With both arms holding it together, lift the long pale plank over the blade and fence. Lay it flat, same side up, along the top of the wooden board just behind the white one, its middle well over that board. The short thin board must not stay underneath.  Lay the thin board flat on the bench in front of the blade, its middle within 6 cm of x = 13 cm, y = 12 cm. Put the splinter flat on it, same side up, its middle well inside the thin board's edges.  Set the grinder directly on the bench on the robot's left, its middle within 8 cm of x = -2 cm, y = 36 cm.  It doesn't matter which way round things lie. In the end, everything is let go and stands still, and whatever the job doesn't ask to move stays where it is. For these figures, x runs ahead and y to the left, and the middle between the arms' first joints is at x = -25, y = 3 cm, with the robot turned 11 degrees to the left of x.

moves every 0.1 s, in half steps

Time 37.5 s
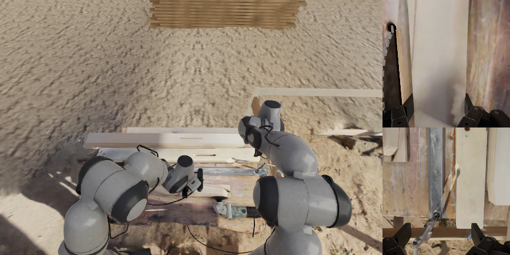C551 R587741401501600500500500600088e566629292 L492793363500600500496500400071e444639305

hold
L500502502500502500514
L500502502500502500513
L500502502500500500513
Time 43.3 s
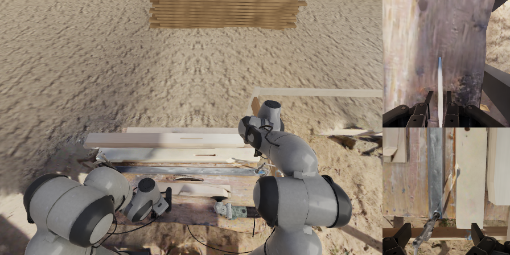C551 R587741401501600500500500600088e566629292 L452791334500600500503500400023e426627287

L500508500
L500500500
hold
L500498500
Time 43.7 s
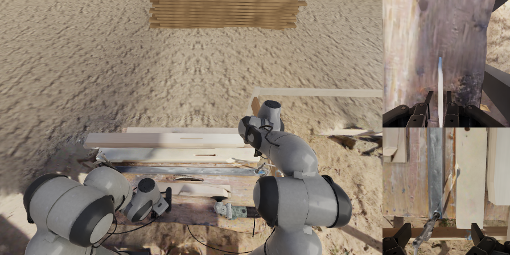C551 R587741401501600500500500600088e566629292 L452791334500600501504501400023e426627287

hold
L500498498500500500478
L500498498500500500478
L500498498500500500481
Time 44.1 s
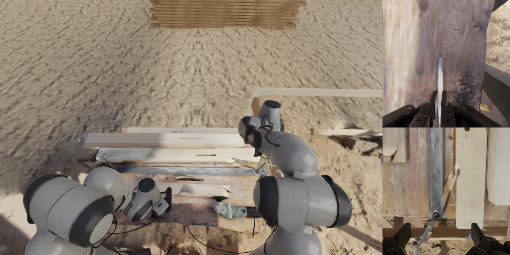C551 R587741401501600500500500600088e566629292 L452791334500600500503500400008e426627287

L500498498500500500491
L500498500500500500495
L500500500500500500495
L500500500500500500495
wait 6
L500490500
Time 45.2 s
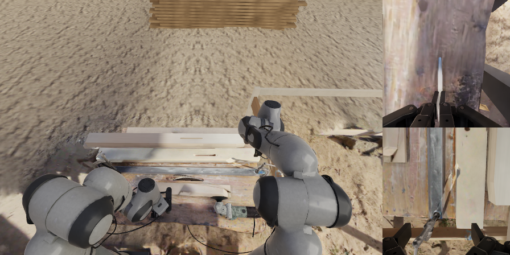C551 R587741401501600500500500600088e566629292 L452791334500600500503500400006e426626285

L500478500
L500454500
L498440498
L500460496
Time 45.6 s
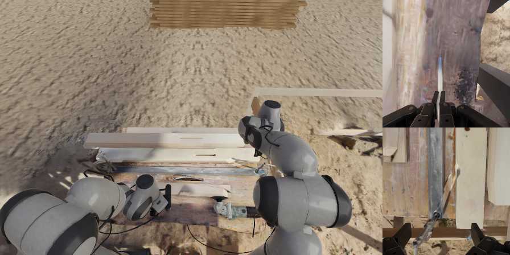C551 R587741401501600500500500600088e566629292 L452782334500600501504501400006e421624275

L500490496
L502508498
L504504502
hold
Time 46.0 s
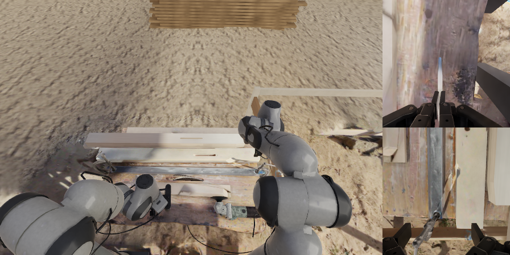C551 R587741401501600500500500600088e566629292 L452782334500600501503501400006e420624273

hold
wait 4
L506490506
L515480511
L535480524
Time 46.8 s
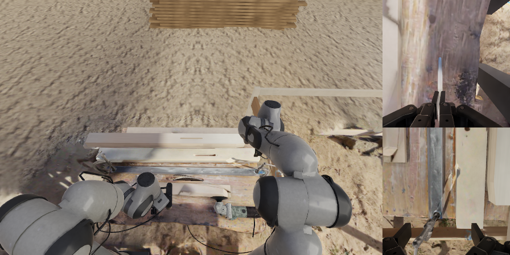C551 R587741401501600500500500600088e566629292 L455779336500600501503501400006e420624273

L550490536500502500495
L560500543500504500495
L558504543498504500495
L556502541
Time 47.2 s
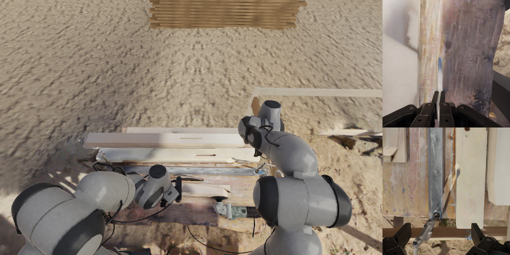C551 R587741401501600500500500600088e566629292 L467778344501600501501501400006e425625280

L556502541498504500495
L558502541
L556502541500504502495
L556502543
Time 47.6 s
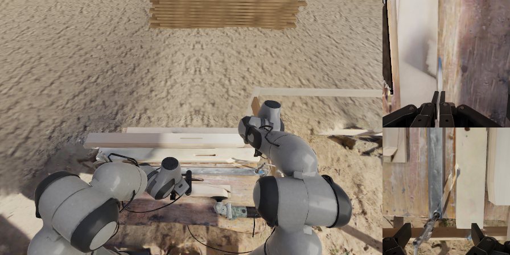C551 R587741401501600500500500600088e566629292 L477778352501600500499500400006e430627287

L556502543500504502495
L537504528
L529506523
L529508523500502500495
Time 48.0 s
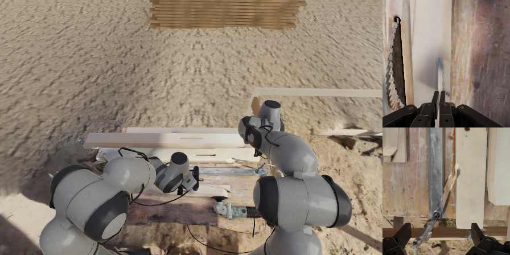C551 R587741401501600500500500600088e566629292 L487779359500600500497500400006e435631293

L525506521
L519514515
L515518511
L513516511
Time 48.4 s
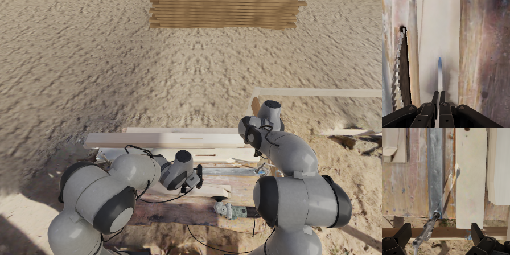C551 R587741401501600500500500600088e566629292 L491781362500600500496500400006e438633297

L510518508
L504516506
L502514506
L502514506
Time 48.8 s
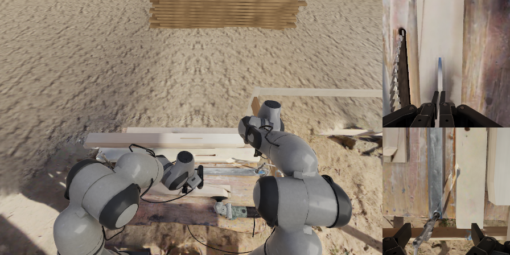C551 R587741401501600500500500600088e566629292 L492784363500600499496499400006e440635300

L500512504
L502512502
L502512502
L500510502
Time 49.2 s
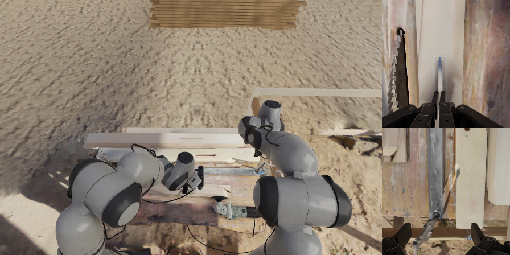C551 R587741401501600500500500600088e566629292 L492786363500600500496499400006e440636301

L498510502
L500510502
L500506502
L500504502
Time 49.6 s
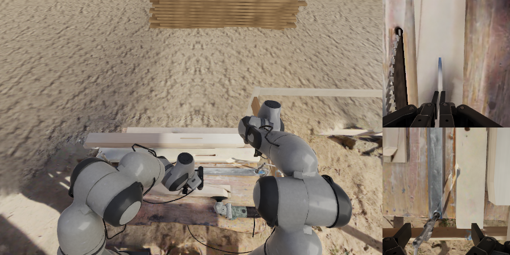C551 R587741401501600500500500600088e566629292 L492787363500600500496500400006e441636302

L500502502500500500519
L500502502500500500519
L500502502500500500518
L500502502500500500508
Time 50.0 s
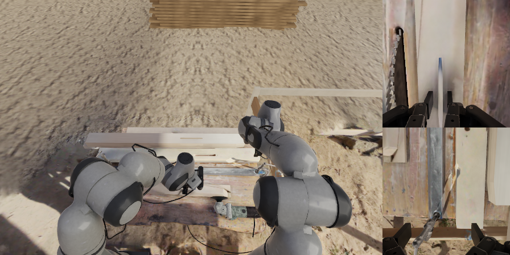C551 R587741401501600500500500600088e566629292 L492787363500600500496500400025e441636302

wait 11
L500482500
L500462500
L502430498500500500540
L502414494500500500540
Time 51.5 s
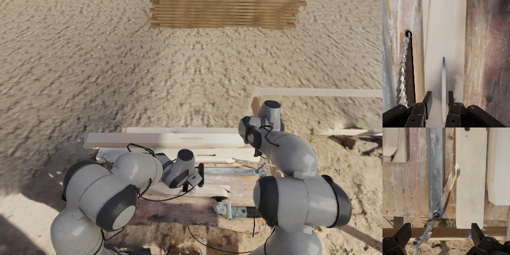C551 R587741401501600500500500600088e566629292 L493778364500600500496500400032e438633298

L513424483500502500540
L525442479498502500540
L547464470500500500540
L556472467502498500533
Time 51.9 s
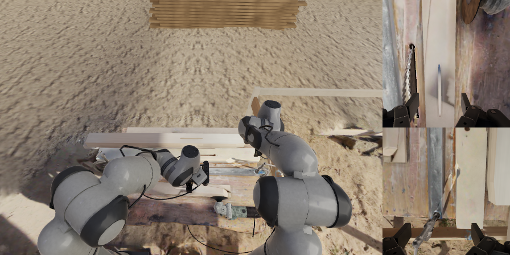C551 R587741401501600500500500600088e566629292 L500768359500600501496501400070e435630291

L539486474502498500523
L535492478502498500514
L545496478
L566496463504500500500
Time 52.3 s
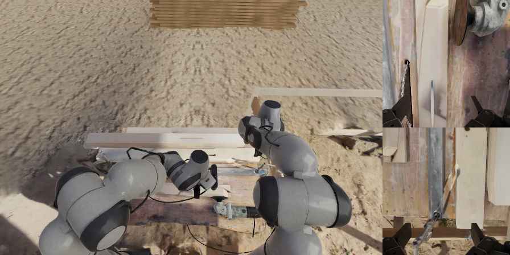C551 R587741401501600500500500600088e566629292 L510767354500600502497502400089e438630289

L543498476
L533496482504498502500
L543496478
L568496463504500500500
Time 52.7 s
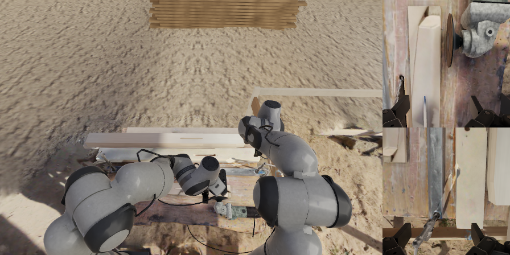C551 R587741401501600500500500600088e566629292 L520767348500600505497505400089e441631290

L543496476
L533496484504498500500
L543496478
L568498461504500502500
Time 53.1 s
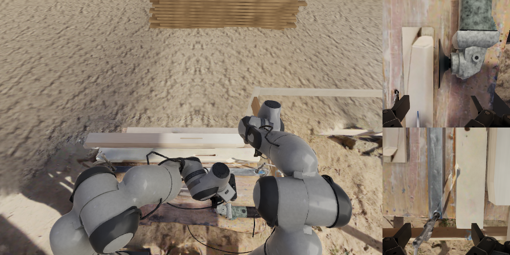C551 R587741401501600500500500600088e566629292 L530766343501600507498507400089e445633290

L541498476
L535496484504498502500
L545494478
L566496463504500500500
